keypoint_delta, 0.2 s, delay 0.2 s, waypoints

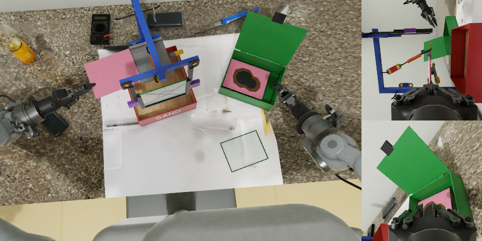R 311 917 347, -31 51 80, 63 74 -23, 21. L -270 865 327, 90 0 44, 0 100 1, 3. Camera 1044, 0 97 24, 100 0 0

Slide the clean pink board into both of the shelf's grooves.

R500500500497497501503503499 L504500506502496495502505496
